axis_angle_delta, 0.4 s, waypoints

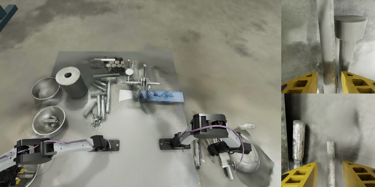R -48 -471 14, 0 0 -100, -22 97 0, 34. L -160 667 49, 1 -1 -100, 100 -4 1, 29. Camera -193 20 969, 52 -3 -85, -3 -100 2

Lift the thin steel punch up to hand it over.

right position: 0.0 0.0 0.3; gripper: 0.0
left position: 1.2 0.3 6.0; rotation: 0.97 0.10 -0.21 3.3; gripper: 2.8
